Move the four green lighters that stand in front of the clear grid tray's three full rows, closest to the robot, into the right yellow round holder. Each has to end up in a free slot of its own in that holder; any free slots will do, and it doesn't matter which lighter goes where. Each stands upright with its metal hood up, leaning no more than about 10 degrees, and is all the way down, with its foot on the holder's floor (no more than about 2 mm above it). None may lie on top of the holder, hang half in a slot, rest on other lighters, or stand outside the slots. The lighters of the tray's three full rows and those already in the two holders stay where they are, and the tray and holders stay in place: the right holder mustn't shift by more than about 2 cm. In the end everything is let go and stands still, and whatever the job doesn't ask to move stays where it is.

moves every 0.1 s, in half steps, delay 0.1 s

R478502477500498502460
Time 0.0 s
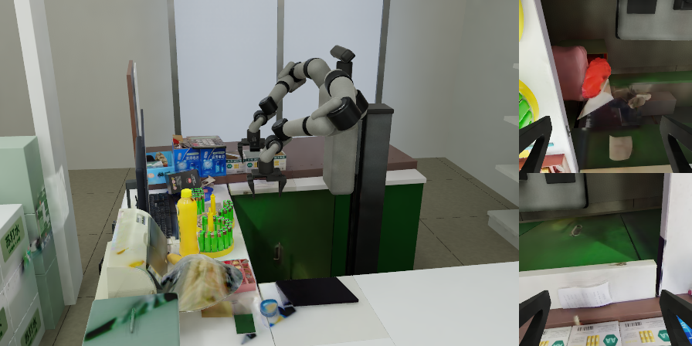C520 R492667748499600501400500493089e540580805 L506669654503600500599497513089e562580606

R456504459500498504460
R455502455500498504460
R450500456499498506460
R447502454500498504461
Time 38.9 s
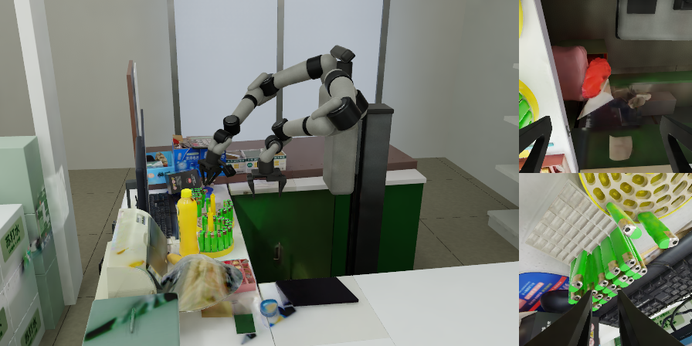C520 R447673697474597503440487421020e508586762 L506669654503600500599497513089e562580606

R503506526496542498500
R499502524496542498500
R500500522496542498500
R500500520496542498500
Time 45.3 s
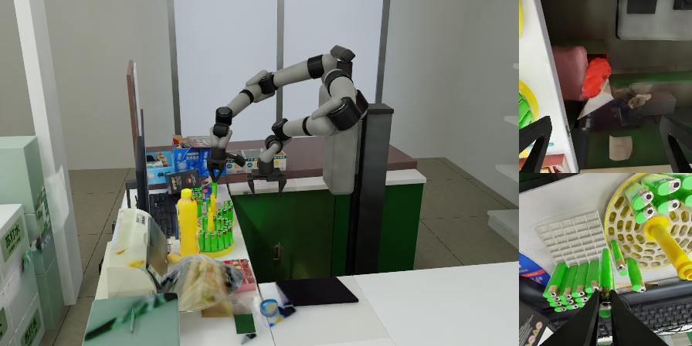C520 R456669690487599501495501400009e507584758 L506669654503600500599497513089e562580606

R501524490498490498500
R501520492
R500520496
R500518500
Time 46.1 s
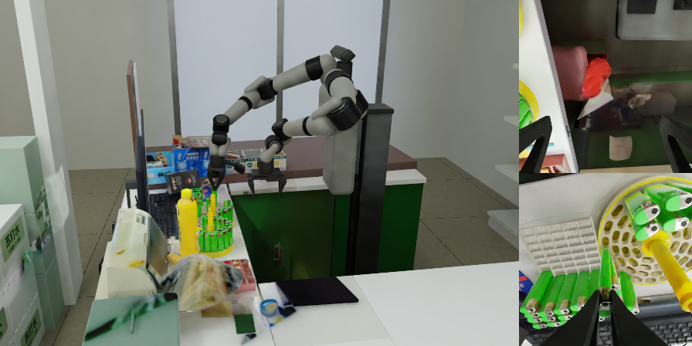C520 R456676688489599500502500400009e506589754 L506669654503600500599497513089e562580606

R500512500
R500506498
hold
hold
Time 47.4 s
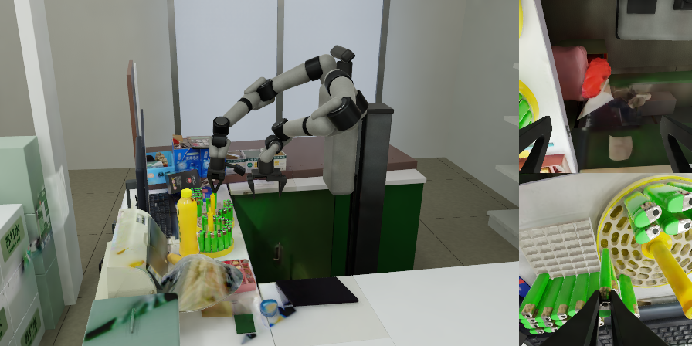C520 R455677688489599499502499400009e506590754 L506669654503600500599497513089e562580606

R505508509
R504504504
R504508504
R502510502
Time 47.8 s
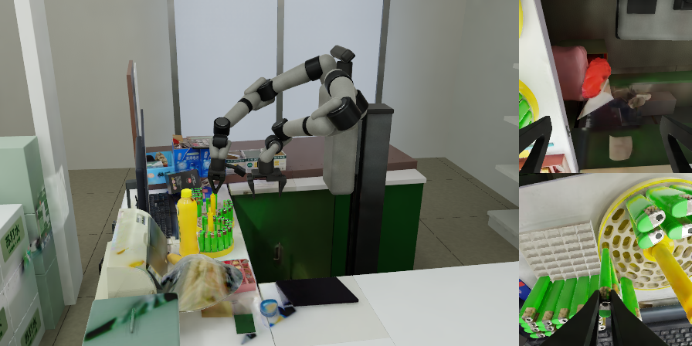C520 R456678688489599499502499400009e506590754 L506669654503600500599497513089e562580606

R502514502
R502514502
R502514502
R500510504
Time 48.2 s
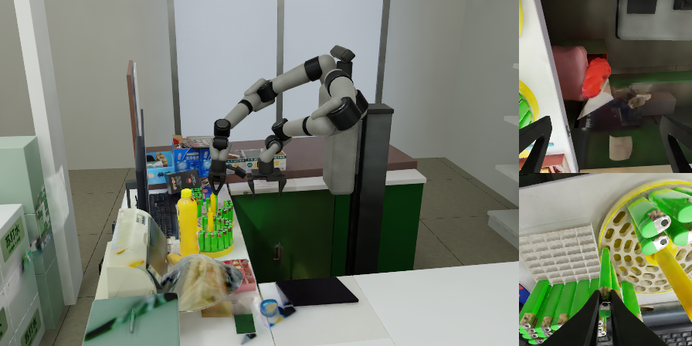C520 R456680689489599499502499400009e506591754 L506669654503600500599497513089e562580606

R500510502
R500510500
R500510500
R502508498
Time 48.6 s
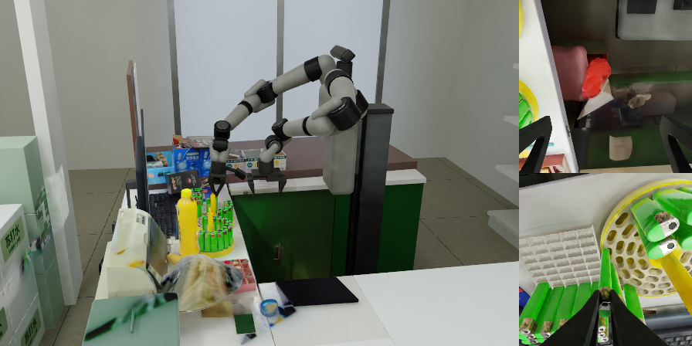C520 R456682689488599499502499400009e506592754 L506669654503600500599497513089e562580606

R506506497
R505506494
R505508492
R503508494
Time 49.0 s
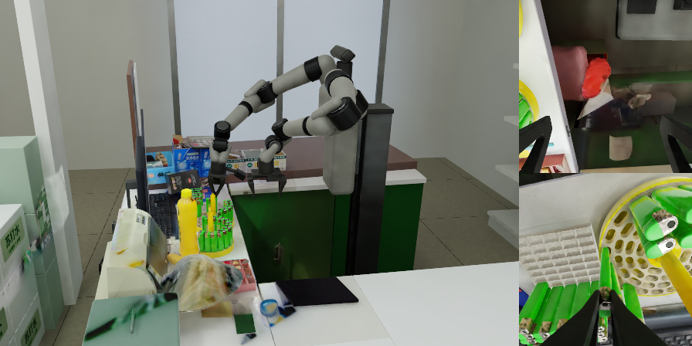C520 R456682688488599499501499400009e506592754 L506669654503600500599497513089e562580606

R498506502
R498504504
R502502504
R502506502
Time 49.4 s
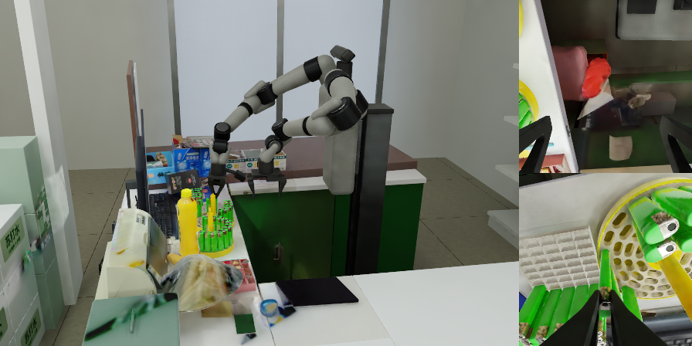C520 R456683688488599499501499400009e506593753 L506669654503600500599497513089e562580606

R502510500
R502514500
R502514500
R502508500
R502504500
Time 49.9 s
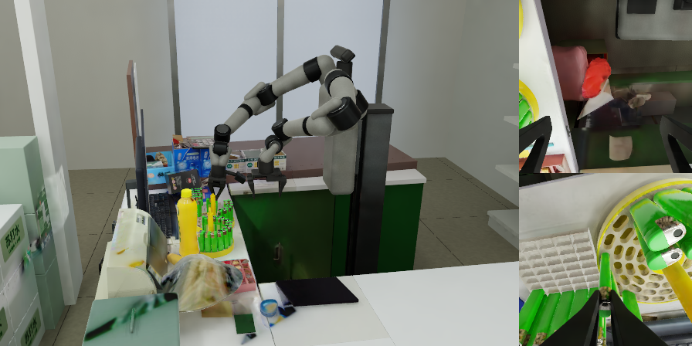C520 R456685688488599499501499400009e506594753 L506669654503600500599497513089e562580606

hold
hold
R502502500500500500513
R502502500500500500513
R502500500500500500510
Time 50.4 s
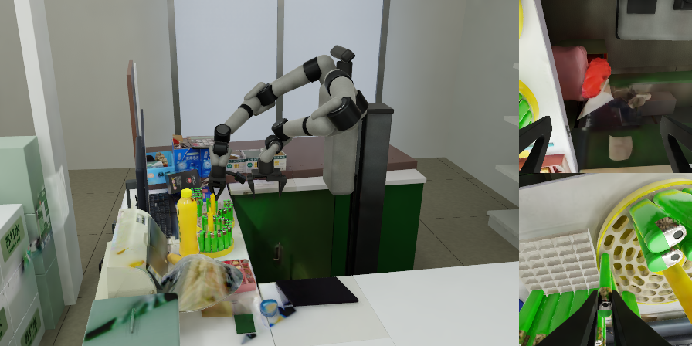C520 R456686688488599499501499400015e506594753 L506669654503600500599497513089e562580606

hold
hold
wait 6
R500474498
R500448500
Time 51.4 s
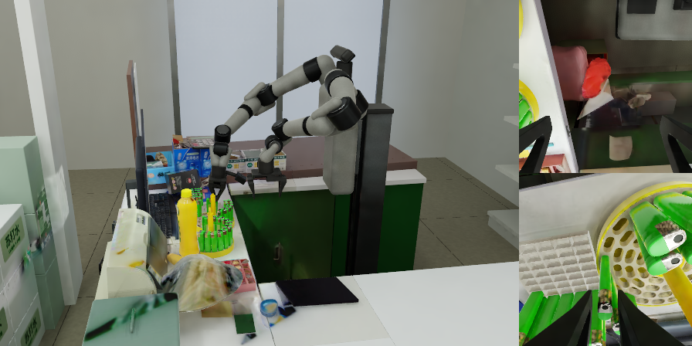C520 R457685688488599499502499400021e506594753 L506669654503600500599497513089e562580606

R493440505500516502500
R487452513498534502500
R485470523496540500480
R485480530496540500480
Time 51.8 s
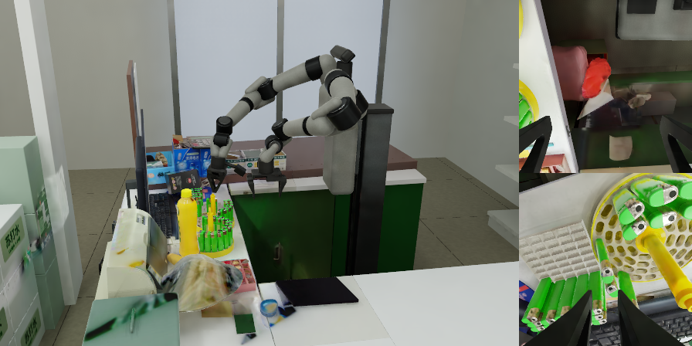C520 R456676687487599498488496401015e507589757 L506669654503600500599497513089e562580606

R480490538498540500492
R480494538498540500500
R482500536496540498500
R484502536494538497500
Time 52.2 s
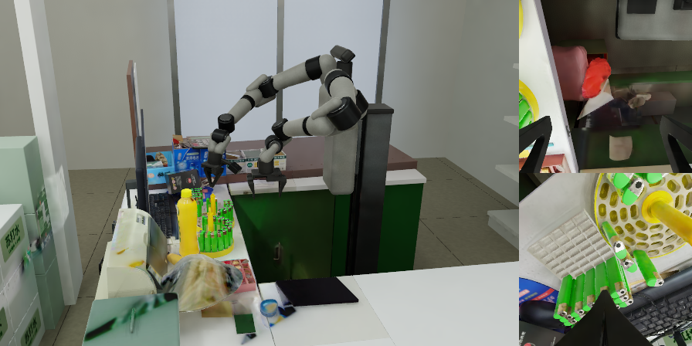C520 R452673692486599497461492408000e508588762 L506669654503600500599497513089e562580606

R484502536494540497500
R482502534494540499500
R482500532494540499500
R481498528492540499500
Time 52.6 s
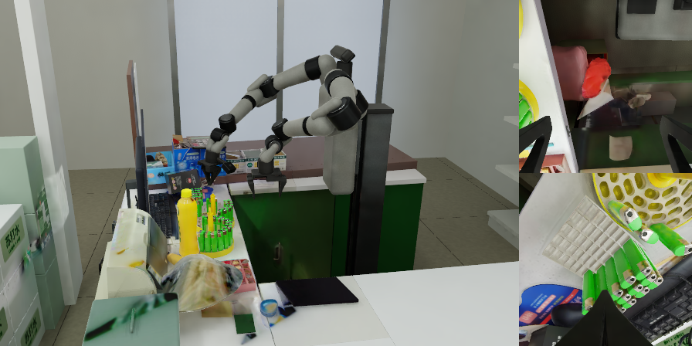C520 R449675700487599499438491422000e509589765 L506669654503600500599497513089e562580606

R477496528492540499500
R477496528492540501500
R479498528492540501500
R479498528492538499500
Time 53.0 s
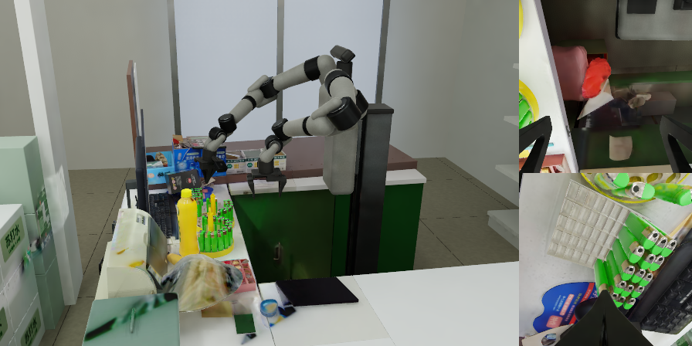C520 R445675705486599498419487443000e509590767 L506669654503600500599497513089e562580606

R479498528492540499500
R477498528492540501500
R486500521496524502500
R488506515496518500500
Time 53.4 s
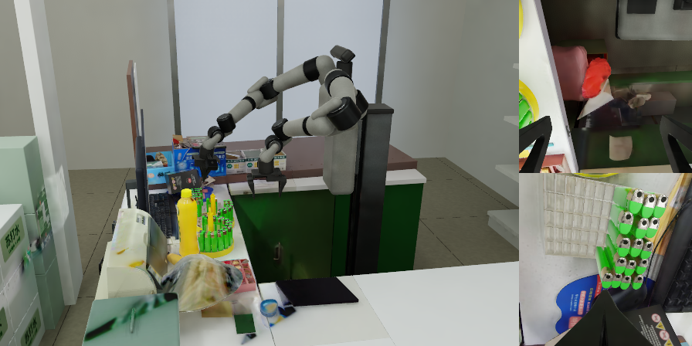C520 R442674710485599498407485466000e509592768 L506669654503600500599497513089e562580606

R487510513496520500500
R487514511496520500500
R489510509496514500500
R494508499496506500500
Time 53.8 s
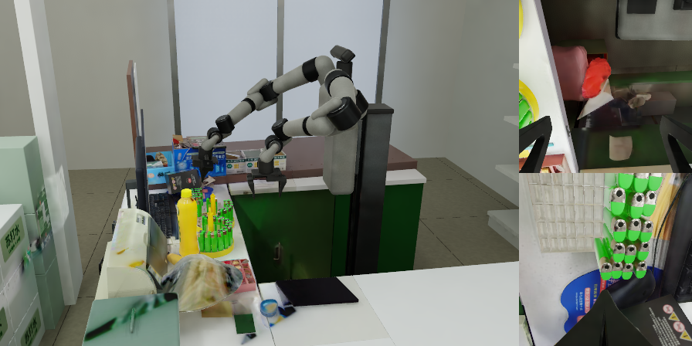C520 R440677714485599498404485477000e509594768 L506669654503600500599497513089e562580606

R492508499
R492510499
R492510497
R492508497
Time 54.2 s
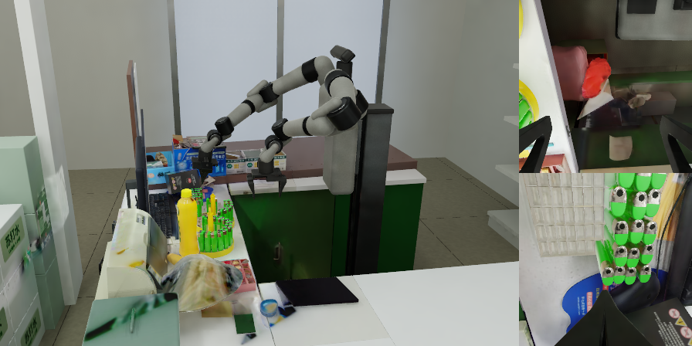C520 R440679714486599498403486479000e509595768 L506669654503600500599497513089e562580606

R492504497
R492500497
R492498497
R492496497
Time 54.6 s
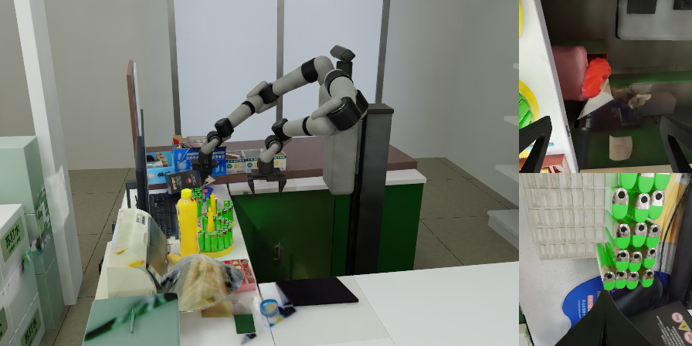C520 R440680713486599497403486480000e509596767 L506669654503600500599497513089e562580606

R492496497
R494498499
hold
hold
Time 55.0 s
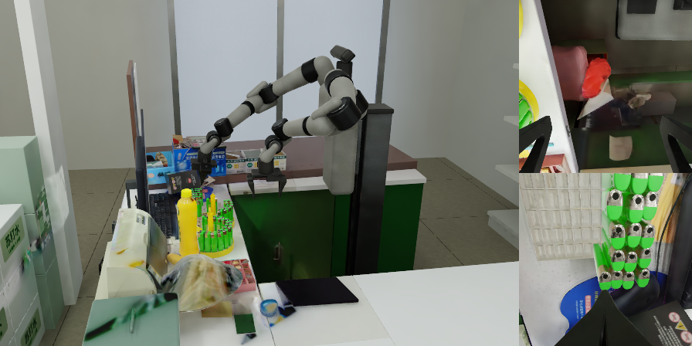C520 R439680713486599497403485480000e509596767 L506669654503600500599497513089e562580606

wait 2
R496516498
R495532493
R503536494
R507530495
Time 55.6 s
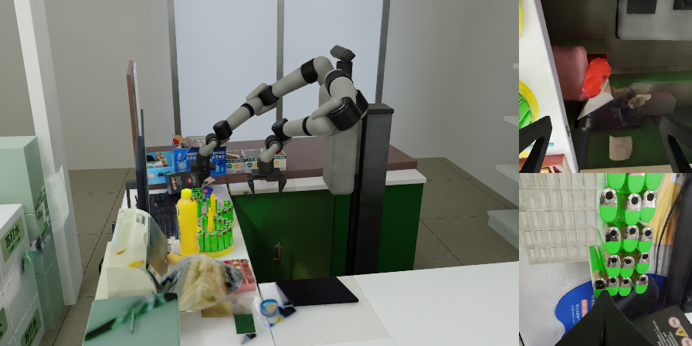C520 R438683713485599497403485480000e508598766 L506669654503600500599497513089e562580606

R508518499
R516516504
R524512505
R527512507
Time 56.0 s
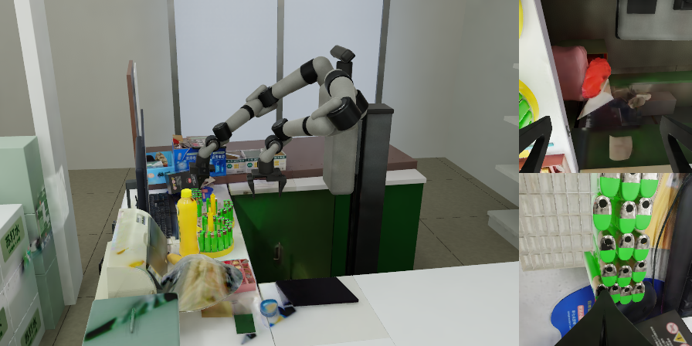C520 R437684712483599496404483480000e508599765 L506669654503600500599497513089e562580606

R529514511
R529514515
R525500513
R519486510
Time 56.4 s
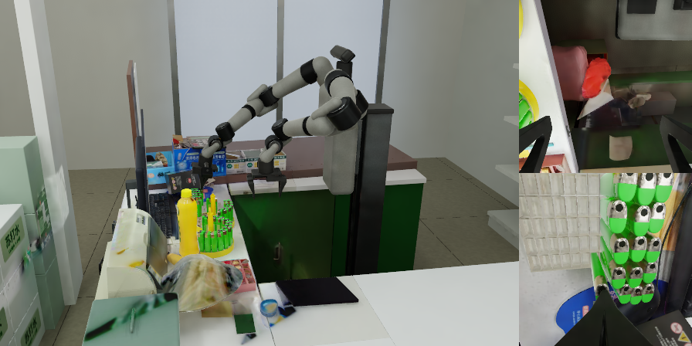C520 R440684712483598496404482479000e509599767 L506669654503600500599497513089e562580606

R513480507502500496519
R507478507502500498519
R509492507502500496515
R513502507
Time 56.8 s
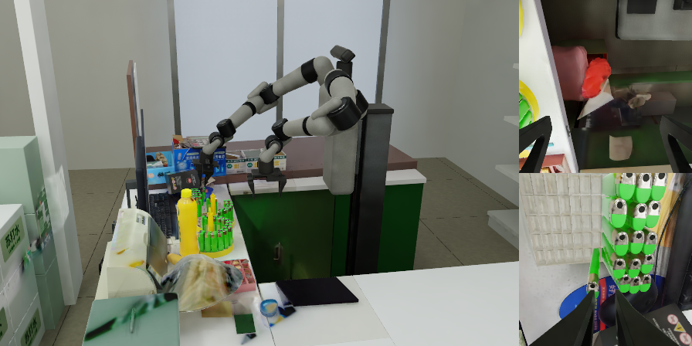C520 R441680712482598495404482479017e509597769 L506669654503600500599497513089e562580606

R511506507
R511504507
R509504507
R509504507
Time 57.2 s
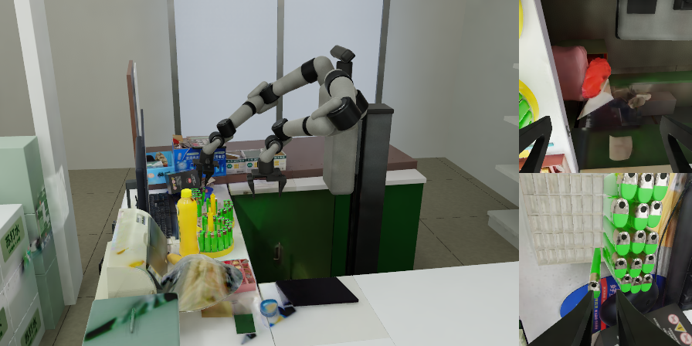C520 R441680712483598496404483479018e509596769 L506669654503600500599497513089e562580606

R508502505
R506502505
hold
hold
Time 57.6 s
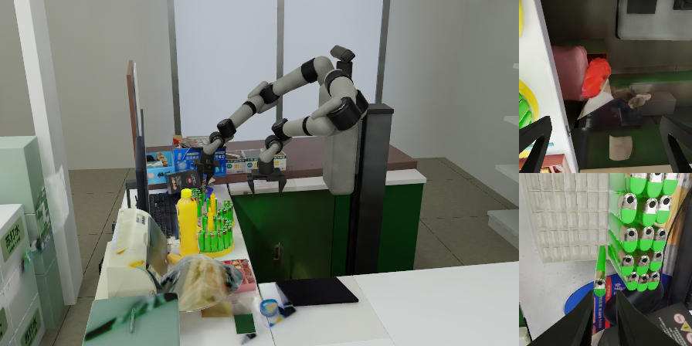C520 R442681713484599497404484479018e509596769 L506669654503600500599497513089e562580606

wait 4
R500504500496500502500
R502510498492500501500
R498516500494500501500
R494518497
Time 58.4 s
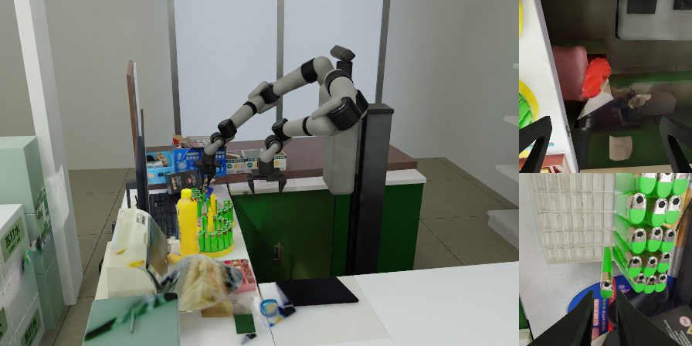C520 R444682714486599495403485479018e510597770 L506669654503600500599497513089e562580606

R489512495
R486510496
R491512493
R493512493
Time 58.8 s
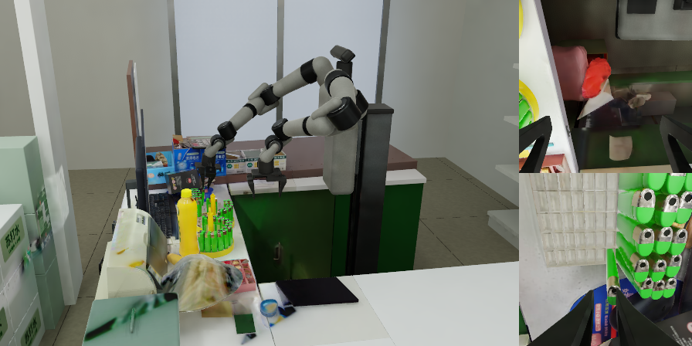C520 R443684714486599494403485480018e510598770 L506669654503600500599497513089e562580606

R494514497
R494516497
R498516498
R502516498500500500488
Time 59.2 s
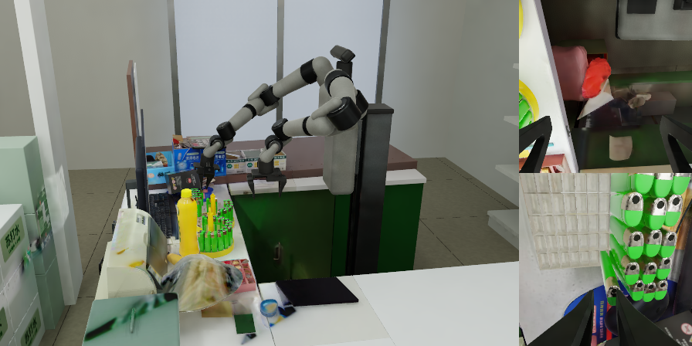C520 R442684713485599494403484480018e510599769 L506669654503600500599497513089e562580606

R502516498500500500488
R504516500500500498495
R506518503
R504516502
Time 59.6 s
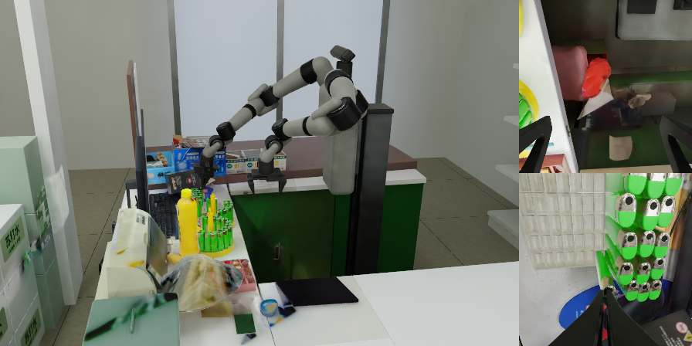C520 R441684713483598494404482479002e510599769 L506669654503600500599497513089e562580606

R506516501
R506516503
R506516503
R506516501
R506516501
R506516501
R506516503
R506516503
R506516501
R506514501498502498517
R506512499498502498517
R506514499498500498511
R504516496
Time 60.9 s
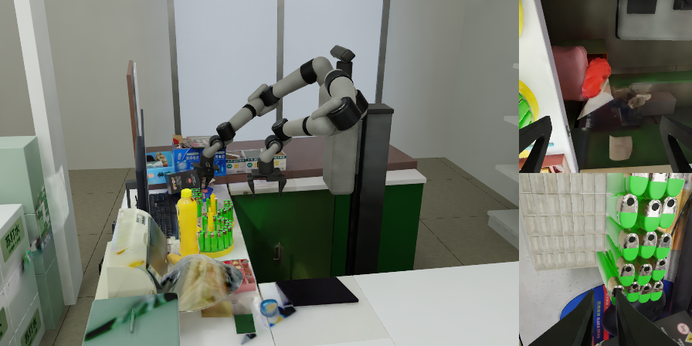C520 R441684713483598494404483480018e510599769 L506669654503600500599497513089e562580606

R504514498
R504514500
R504514500500502500488
R504514498500500500487
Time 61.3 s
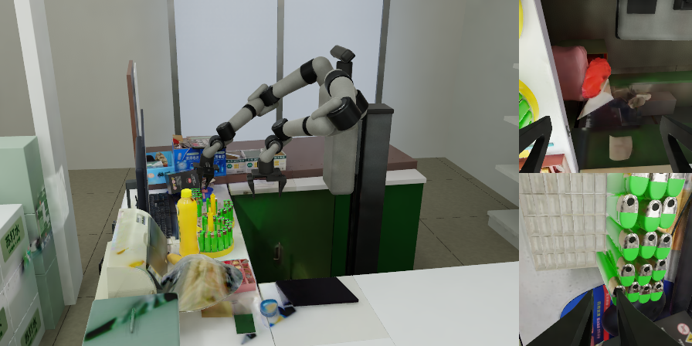C520 R441684713483598494404482480015e510599769 L506669654503600500599497513089e562580606

R506516499500500498494
R508516499
R508516499
R508516501
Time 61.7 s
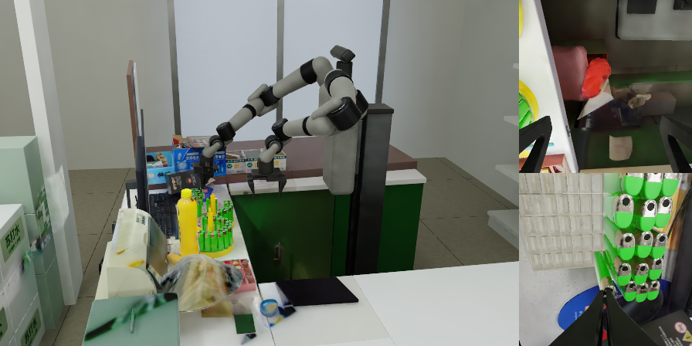C520 R440684713482598494404481480002e510599769 L506669654503600500599497513089e562580606

R508516501
R508516501
R508516501
R508516501
R508516501
R508516501
R508516501
R508516503
R512512503
R516510504
R520510502
R522510502
R520510504
R519510506
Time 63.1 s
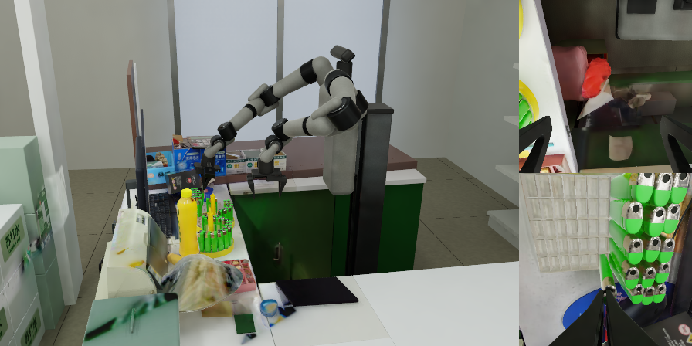C520 R443684712483598494404482479002e510599770 L506669654503600500599497513089e562580606

R513496506
R508482505
R495474506504502502522
R485470504506502505522
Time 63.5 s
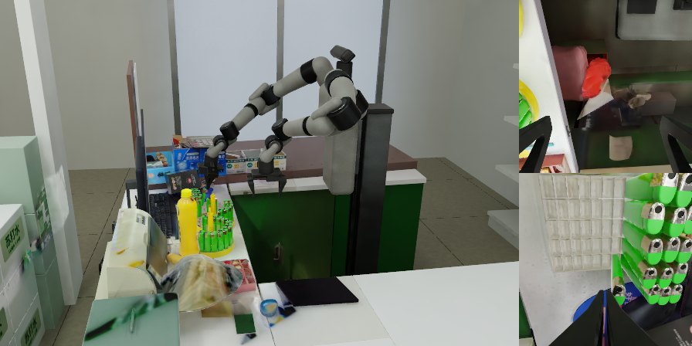C520 R445684713485599494403484480006e510598771 L506669654503600500599497513089e562580606

R486478498504500502514
R492490499
R496494498
R494496499
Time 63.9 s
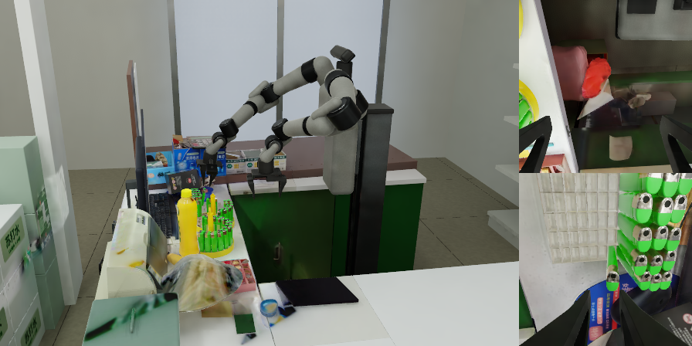C520 R445681714485599496403484480023e510596771 L506669654503600500599497513089e562580606

R494496499
R494494499
R496494500
R496496498
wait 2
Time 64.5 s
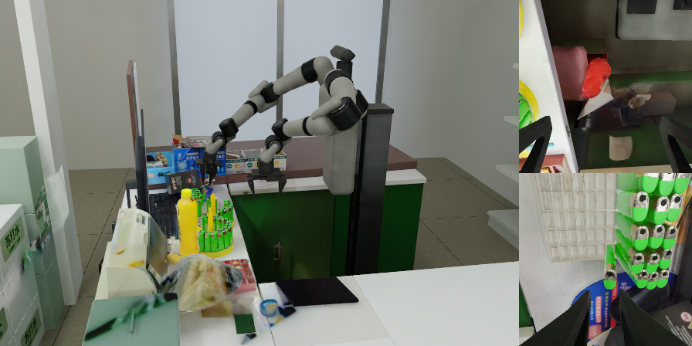C520 R444680714484599496403484480023e510596770 L506669654503600500599497513089e562580606

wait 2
R499504492506500503500
R498510484512500503500
R500508482510500503500
R499510488
R496512502
